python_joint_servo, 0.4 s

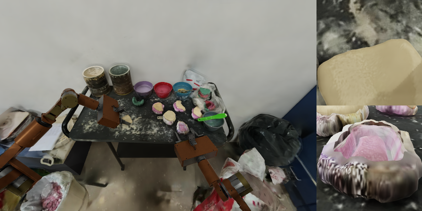R joints 125 -91 -105 -105 -26 35 29, 659 -116 15, 93 29 -21, 29 -96 0, 74. L joints 20 70 -64 -90 -60 77 24, 734 175 29, 16 -65 -75, -96 -27 3, 59. Base. Camera 294 -2 593, 69 2 -73, 1 -100 -2
right.servo_j([2.179, -1.596, -1.838, -1.832, -0.448, 0.604, 0.510])
right.gripper.move(0.074)
left.servo_j([0.346, 1.222, -1.112, -1.571, -1.043, 1.351, 0.426])
left.gripper.move(0.059)
base.move(0.000, 0.000, 0.000)

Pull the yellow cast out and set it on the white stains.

left.servo_j([0.352, 1.223, -1.111, -1.567, -1.040, 1.345, 0.431])
left.gripper.move(0.054)
